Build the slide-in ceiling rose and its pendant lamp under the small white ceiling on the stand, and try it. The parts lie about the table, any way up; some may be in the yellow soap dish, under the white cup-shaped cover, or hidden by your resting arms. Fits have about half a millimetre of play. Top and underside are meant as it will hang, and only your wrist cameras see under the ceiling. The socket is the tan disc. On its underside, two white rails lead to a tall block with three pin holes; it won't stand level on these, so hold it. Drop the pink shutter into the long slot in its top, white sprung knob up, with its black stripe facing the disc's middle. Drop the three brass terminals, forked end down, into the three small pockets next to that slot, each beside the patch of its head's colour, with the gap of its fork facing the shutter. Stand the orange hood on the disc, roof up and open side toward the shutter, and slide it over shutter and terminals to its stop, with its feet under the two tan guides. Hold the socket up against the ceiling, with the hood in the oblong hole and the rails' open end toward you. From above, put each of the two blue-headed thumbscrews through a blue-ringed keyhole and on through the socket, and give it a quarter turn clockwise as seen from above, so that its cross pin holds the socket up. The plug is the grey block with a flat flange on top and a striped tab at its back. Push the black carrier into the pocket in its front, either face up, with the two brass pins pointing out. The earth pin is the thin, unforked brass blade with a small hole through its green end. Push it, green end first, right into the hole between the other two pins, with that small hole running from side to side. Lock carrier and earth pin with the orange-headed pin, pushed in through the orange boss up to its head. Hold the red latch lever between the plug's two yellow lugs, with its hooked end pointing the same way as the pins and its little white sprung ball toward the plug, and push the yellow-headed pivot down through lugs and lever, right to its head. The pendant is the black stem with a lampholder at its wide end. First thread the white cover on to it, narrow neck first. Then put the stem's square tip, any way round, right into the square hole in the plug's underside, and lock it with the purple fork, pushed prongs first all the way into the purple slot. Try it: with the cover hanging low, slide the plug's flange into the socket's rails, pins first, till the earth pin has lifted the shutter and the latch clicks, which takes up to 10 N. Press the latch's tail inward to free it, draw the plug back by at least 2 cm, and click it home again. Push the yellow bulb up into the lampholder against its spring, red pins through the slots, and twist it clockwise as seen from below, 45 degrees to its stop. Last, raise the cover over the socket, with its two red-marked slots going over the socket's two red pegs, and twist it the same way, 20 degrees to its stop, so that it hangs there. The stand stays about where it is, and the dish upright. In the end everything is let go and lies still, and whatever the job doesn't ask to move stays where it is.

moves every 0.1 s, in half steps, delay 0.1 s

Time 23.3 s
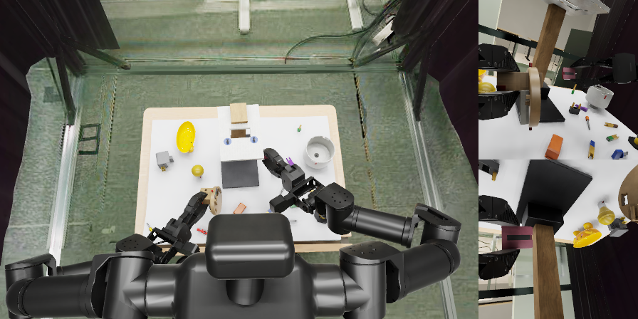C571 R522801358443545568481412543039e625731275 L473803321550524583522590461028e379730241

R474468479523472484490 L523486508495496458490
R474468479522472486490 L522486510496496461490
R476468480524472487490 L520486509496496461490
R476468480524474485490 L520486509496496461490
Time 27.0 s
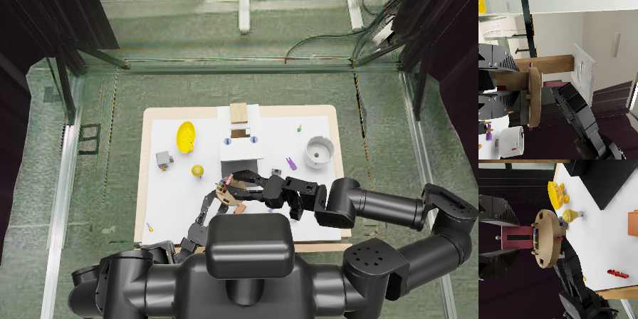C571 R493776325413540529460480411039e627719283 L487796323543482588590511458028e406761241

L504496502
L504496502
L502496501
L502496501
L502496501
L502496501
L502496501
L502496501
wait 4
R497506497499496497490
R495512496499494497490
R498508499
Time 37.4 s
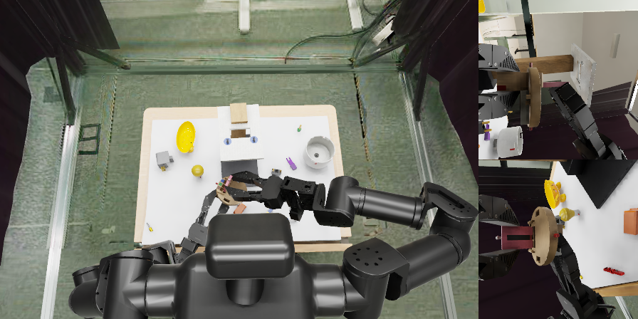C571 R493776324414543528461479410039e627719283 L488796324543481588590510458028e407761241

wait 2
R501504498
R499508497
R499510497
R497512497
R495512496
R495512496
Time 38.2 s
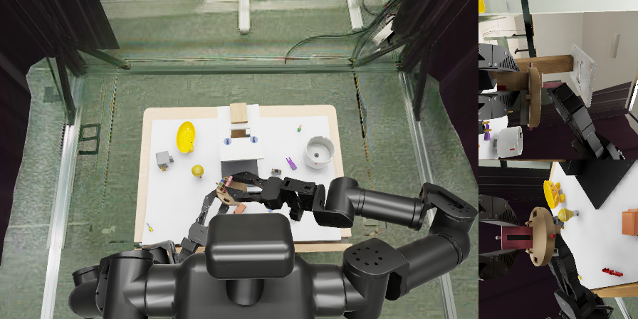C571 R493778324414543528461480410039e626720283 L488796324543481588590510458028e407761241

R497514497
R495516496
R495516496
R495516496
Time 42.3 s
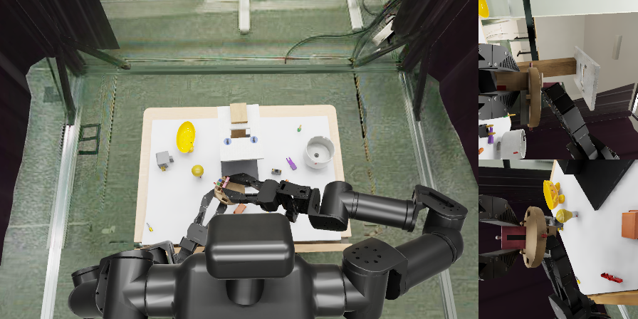C571 R490782325414541530460482410039e624724284 L486797324541483589591511460028e406761240

R493526473494496499490 L512488497
R493524473494496499490 L513488495
R495520473494496499490 L513486495
R495518473494496499490 L512484497503504497490
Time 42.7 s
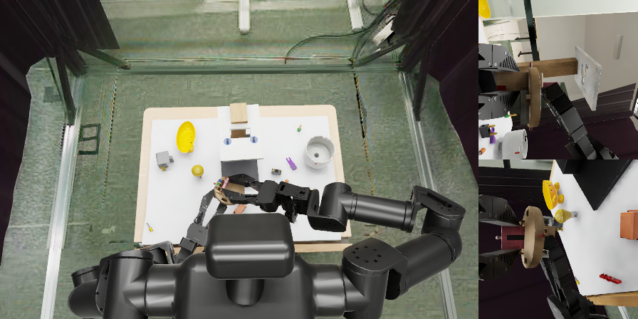C571 R490784324414540531460483410039e624725284 L486798324541484590591511460028e406761240

R495518473494496499490 L514484498503504497490
R495516473494496499490 L514484498503504497490
R495516473494496499490 L514484498503504497490
R494516475494496499490 L514484498503504497490
R494516475494496499490 L514484498503504497490
R495516473494496499490 L514484498503504497490
R495522472492496499490 L514482498503504497490
R498526471492498499490 L514482498503504497490
R499526469492498499490 L514482498504504495490
R500530467493496497490 L514482498504504495490
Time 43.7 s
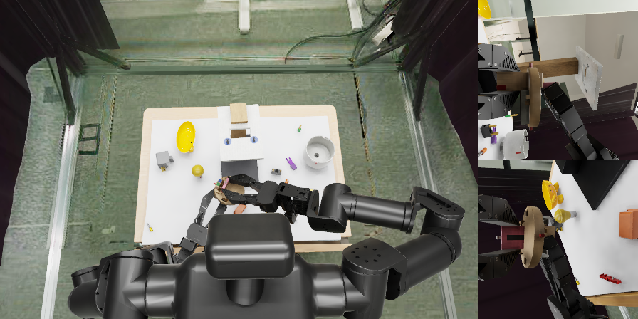C571 R490784324414540531459482410039e624725283 L486799324541484590591511460028e406761240

R501534468493496497490 L514482498504504495490
R501532468493496497490 L513480499504504495490
R501530470493496497490 L513478499504504495490
R501528470493496497490 L513478499504502495490
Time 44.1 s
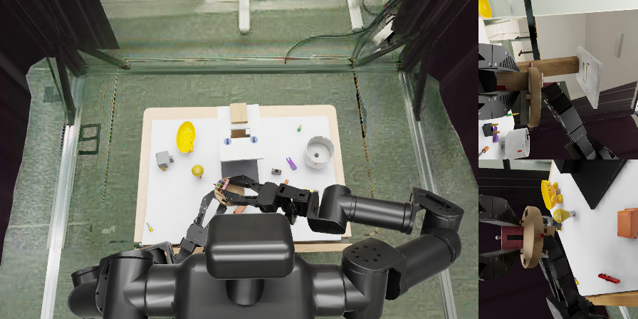C571 R490785324414540531459482410039e624726283 L486799324542484589591512459028e406761240

R501528470493496497490 L513478501504502495490
R500526471493496497490 L513476501504504495490
R502526472493496497490 L513476501504504495490
R502526472493496497490 L513476501505502494490
R500526471491496496490 L513476501505502494490
R500526471491496496490 L513476501504502495490
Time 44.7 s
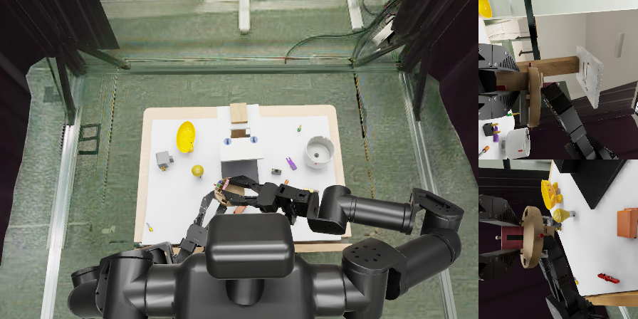C571 R490785324414540531459482410039e624726283 L486799323542484589591512459028e406761240

R502526472493496497490 L514476502504504495490
R501524474493496497490 L512476503505504494490
R500524471493496497490 L512476503505504494490
R500530471493496497490 L512478503504502495490
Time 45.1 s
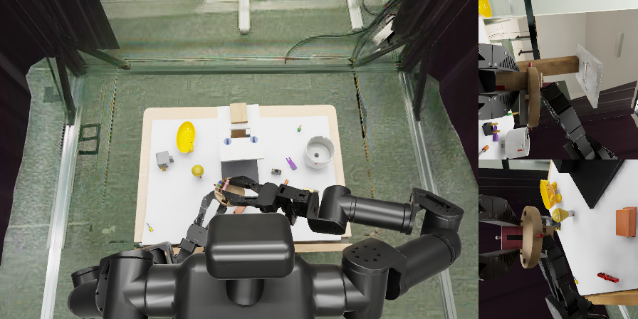C571 R490786323414540531459482411039e624726283 L486799323543484589590512459028e406761240

R499536473494496495490 L513480501
R499534473493496497490 L511480500504502495490
R500530471493496497490 L513478501504502495490
R500530471493496497490 L513476501504504495490
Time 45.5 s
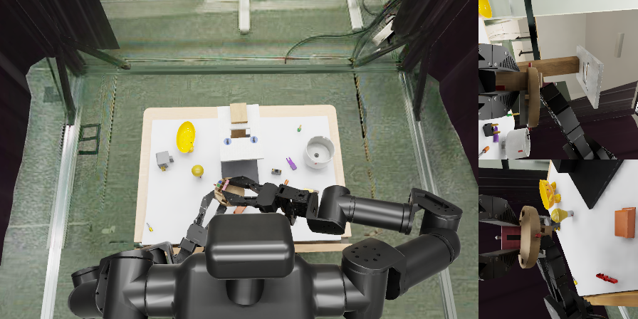C571 R490787323414540531459482411039e623727283 L486799324542484589591512459028e406761240

R500528471493496497490 L513476499505504494490
R501528470493496497490 L513474499505504494490
R502528470493496497490 L514476502505502494490
R502526472493498497490 L514476502504502495490
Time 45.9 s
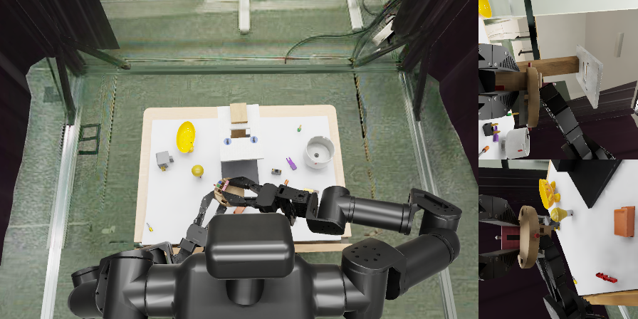C571 R490787323414540531459482410039e623727283 L486799323542484589590512459028e406761240

R502526472494498495490 L514476502504502495490
R502524472493496497490 L513476501503502493490
R502526472493496497490 L513476499503504493490
R501524474493496497490 L513476501504504495490
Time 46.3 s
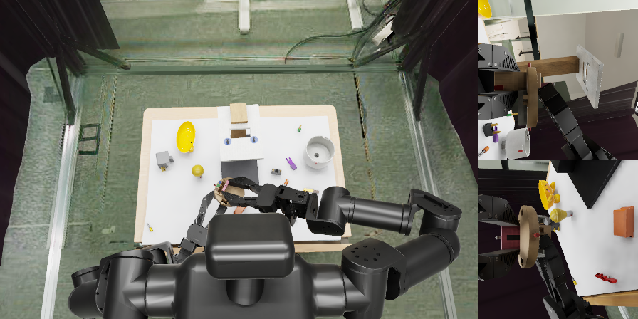C571 R490787323414540531459482411039e623727283 L486799324542484589591512459028e406761240

R501524474493496497490 L511478500504502495490
R501524474493496497490 L511478500504502495490
R501524474495496498490 L511478500504502495490
R501524474495496498490 L511478500504502495490
R501524474493496497490 L511478500504502495490
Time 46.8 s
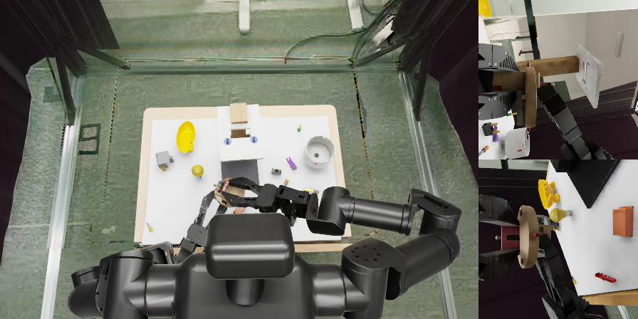C571 R490787323414540531459482411039e623727283 L486799324542484589590512459028e406761240

R500522476493496497490 L511478500504502495490
R500522476493496497490 L511478500504502495490
R500522476493496497490 L511476500505502494490
R500522476495496498490 L510478502505502494490
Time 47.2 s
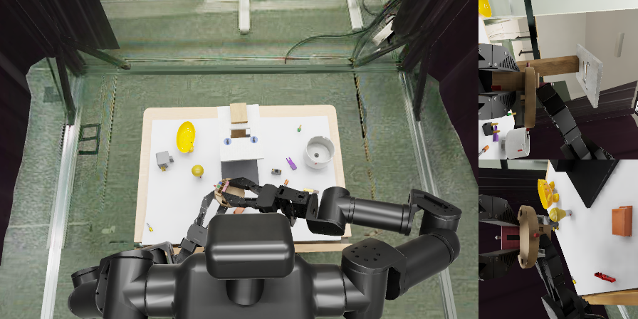C571 R490788323414540531459481411039e623727283 L486799323542484589590512459028e406761240

R500522476495496496490 L510478502504502495490
R502522477495498498490 L510478502504502495490
R502520477495498498490 L510478502504502495490
R500520476493496497490 L510478502502502495490
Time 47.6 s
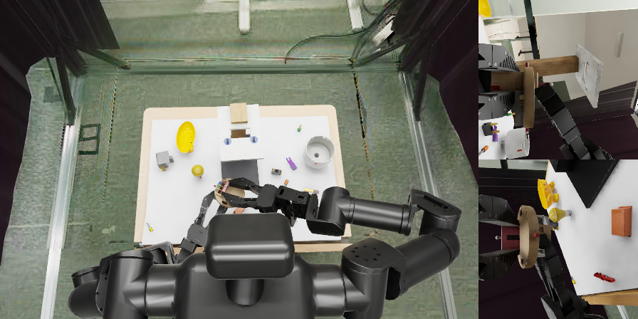C571 R490788323414540531459482411039e623727283 L486799323542484589590512459028e406761240

R500520476493496497490 L510478502502502495490
R500520476495496498490 L508478501504502495490
R500520476495496498490 L508478501504502495490
R500520476495496498490 L509478500504502495490
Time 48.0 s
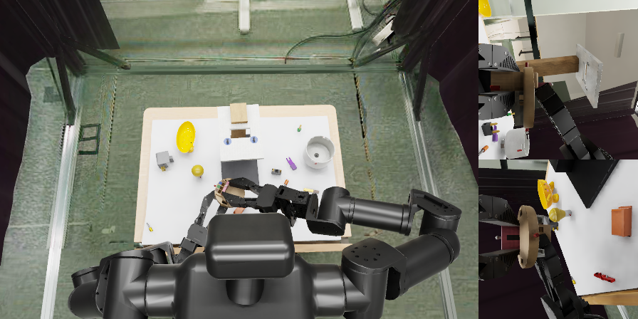C571 R490788323414540531459482411039e623727283 L486799324542484589591512459028e406761240

R498514479495496498490 L506484501
R497508483496498498490 L504488502503502497490
R497502488 L503492503
R497504488 L505490504
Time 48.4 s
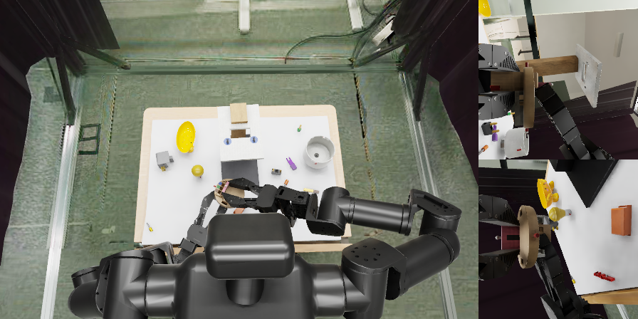C571 R490788322414541531459482411039e623727283 L486799323543484589590512459028e406761240

R497500492499498502490 L502494505501500498490
R496494494 L502498505
R496492494 L500500504499500502490
R494490495499498502490 L498502504
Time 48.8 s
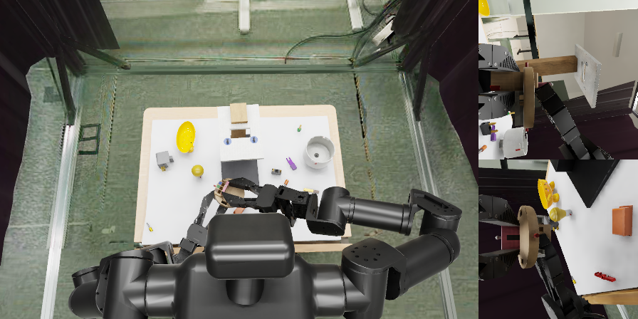C571 R490787323414541531459482411039e623727283 L486798323543483589590512459028e407761240

R493492492
R493494492
R493494492 L499504502
R493494492 L499504502
R493494492
R493494492
R493494492
R494494493
R497498497499498502514
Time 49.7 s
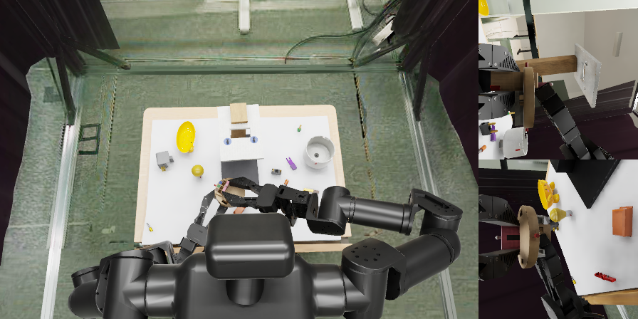C571 R490787323414541531459482411039e624727283 L486798324543483589590512458028e406761240

R499502497499498502510
R500502500499498502507
R503504503
R519486502500502500500
